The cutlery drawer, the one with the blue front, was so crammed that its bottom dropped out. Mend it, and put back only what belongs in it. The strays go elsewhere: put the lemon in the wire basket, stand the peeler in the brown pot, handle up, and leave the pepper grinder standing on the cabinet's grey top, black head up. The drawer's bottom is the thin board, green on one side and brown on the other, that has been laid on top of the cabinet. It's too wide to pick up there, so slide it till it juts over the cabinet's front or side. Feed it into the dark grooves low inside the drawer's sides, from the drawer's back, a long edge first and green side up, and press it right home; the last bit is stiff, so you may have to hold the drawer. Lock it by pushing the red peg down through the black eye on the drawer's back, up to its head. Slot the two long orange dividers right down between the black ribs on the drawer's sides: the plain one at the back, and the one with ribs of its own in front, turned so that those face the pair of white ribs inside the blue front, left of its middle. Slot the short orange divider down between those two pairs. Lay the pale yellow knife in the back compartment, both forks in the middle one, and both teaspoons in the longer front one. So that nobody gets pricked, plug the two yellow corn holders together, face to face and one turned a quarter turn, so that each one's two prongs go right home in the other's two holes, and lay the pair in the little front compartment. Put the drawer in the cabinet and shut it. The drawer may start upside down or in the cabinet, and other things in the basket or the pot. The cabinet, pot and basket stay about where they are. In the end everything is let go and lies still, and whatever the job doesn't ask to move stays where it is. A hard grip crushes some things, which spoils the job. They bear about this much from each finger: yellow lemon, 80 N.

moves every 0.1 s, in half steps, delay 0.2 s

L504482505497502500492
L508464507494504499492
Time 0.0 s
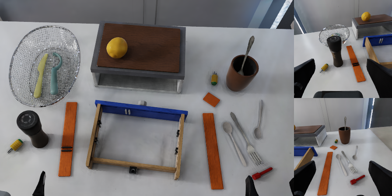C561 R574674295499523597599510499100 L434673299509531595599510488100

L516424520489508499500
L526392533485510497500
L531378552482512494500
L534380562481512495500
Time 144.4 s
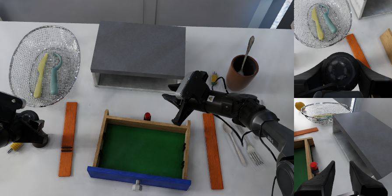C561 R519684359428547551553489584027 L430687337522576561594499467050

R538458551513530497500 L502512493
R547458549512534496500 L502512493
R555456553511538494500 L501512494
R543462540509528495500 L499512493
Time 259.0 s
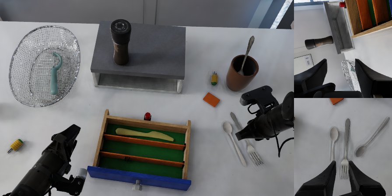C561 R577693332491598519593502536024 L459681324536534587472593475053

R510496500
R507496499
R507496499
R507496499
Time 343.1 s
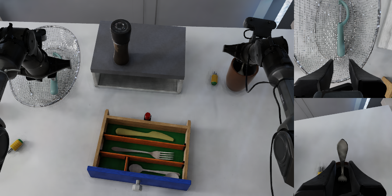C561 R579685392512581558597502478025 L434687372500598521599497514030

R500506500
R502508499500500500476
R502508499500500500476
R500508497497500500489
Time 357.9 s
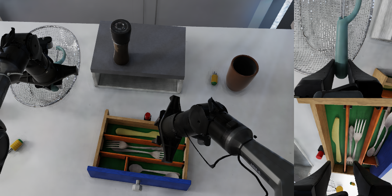C561 R511688331464591521484516403042 L442689365510598515598488514023

R518504535523500494500 L555494463502506480490
R516502533523498494500 L555494463502506480490
R518500535525498493500 L561492458501508479490
R521496542531496491500 L571490448501510476490
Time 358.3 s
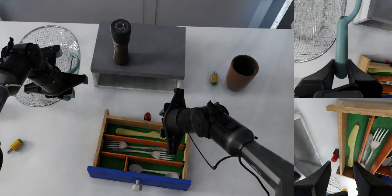C561 R514688338468588534485531406042 L452686357522596515597476509023

R515498532523498494500 L555492463501508482490
R512494531525496496500 L556492461502506480490
R512492531526494494500 L560492457501506479490
R513490536531494493500 L570490447501508476490
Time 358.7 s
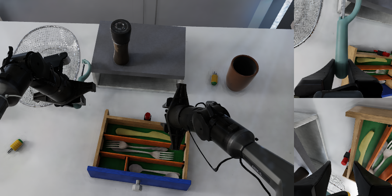C561 R517687344470584545488544411042 L461683350533593514594466505023

R508492527523494494500 L554492462501506482490
R507490525522494495500 L554492462502506480490
R506488526525492496500 L560490457501506479490
R505486529529490495500 L570488447501508476490
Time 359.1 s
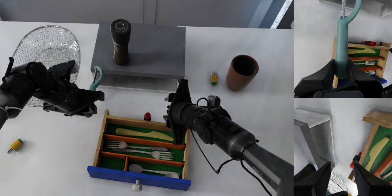C561 R518685348471578555492556417042 L469681342543590513590457501023

R503490520523492497500 L553492460501506482490
R499488518525490496500 L553492460501506482490
R497486518527488496500 L557490457501506479490
R495482519530486496500 L564490452500506477490
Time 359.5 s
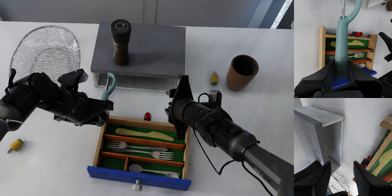C561 R519683352471571564497566425042 L478678335552585511585448496023

R491478518535482495500 L556490458499504480490
R487474516541478493500 L545492467499504483490
R480472511543476493500 L528498480500502490490
R474470506543472496500 L515502490499500493490
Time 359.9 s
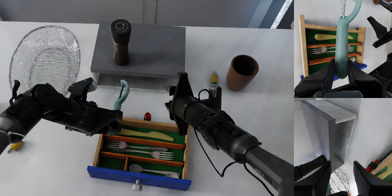C561 R518680355466562571505577436042 L486676327561579509579439493023

R468474495542468497500 L507504497
R462478484540464499500 L504506499
R457484473537462501500 L503506500
R454490462532460502500 L503506500
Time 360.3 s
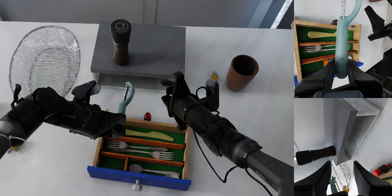C561 R514674356456545577514589456042 L489675325564577509577437492023

R451498452528458503500 L503506500
R449502443525458506500 L503506500
R451506432522456508500 L503506500
R455508428518458509500 L503506500
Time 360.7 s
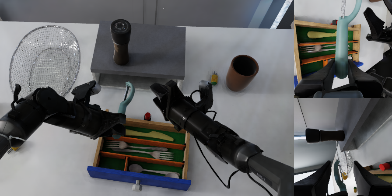C561 R508671350439530573520595477042 L489675325564577509577437492023

R467510442513468507500 L503506500
R474512449508472507500 L503506500
R481512457505476506500 L502504499
R485512458505480506500
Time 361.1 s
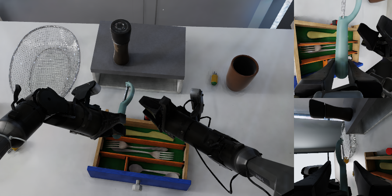C561 R501670340424521561519598490042 L489675326564576509577436492023

R484512461502482506500
R488512466502486506500
R490512475503488503500
R493512475503488503500
